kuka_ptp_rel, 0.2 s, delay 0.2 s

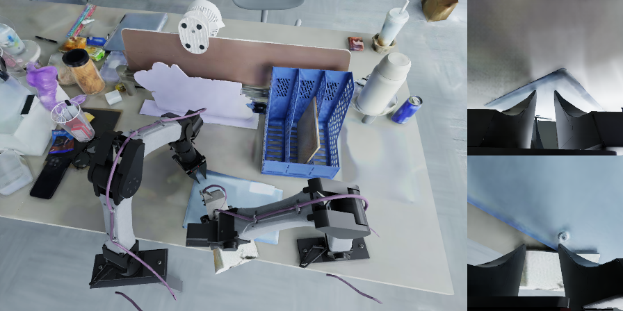R joints 86 104 64 -40 26 67, 67 26 22, 45 14 -88, 29 -96 0, 48. L joints -28 118 82 -58 10 -61, 274 96 16, -15 -12 -98, 56 -83 1, 25. Camera -143 -6 874, 50 -2 -86, -7 -100 -2

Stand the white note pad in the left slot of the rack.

R: PTP_REL {A1 -0.65, A2 -0.51, A3 2.89, A4 -3.28, A5 -0.13, A6 -0.97}
R: GRIP(48.4)
L: PTP_REL {A1 0.06, A2 0.24, A3 0.30, A4 -0.32, A5 0.13, A6 0.07}
L: GRIP(25.2)
